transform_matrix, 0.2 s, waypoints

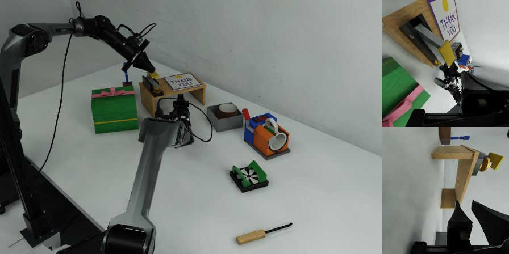R 542 113 71, 68 73 -2, 2 2 100, 31. L 492 203 196, 44 -63 -64, 35 -54 77, 0. Camera -274 -748 738, 60 59 -54, 70 -71 -1
right matrix: -0.731 0.016 0.683 0.542 0.683 0.017 0.730 0.113 0.000 1.000 -0.023 0.071; gripper: 0.031
left matrix: 0.829 0.348 0.438 0.492 0.559 -0.537 -0.632 0.203 0.015 0.769 -0.640 0.196; gripper: 0.000

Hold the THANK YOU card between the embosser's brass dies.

right matrix: -0.725 -0.001 0.689 0.544 0.689 -0.001 0.725 0.110 0.000 1.000 0.002 0.089; gripper: 0.030
left matrix: 0.829 0.348 0.438 0.492 0.559 -0.537 -0.632 0.203 0.016 0.769 -0.640 0.196
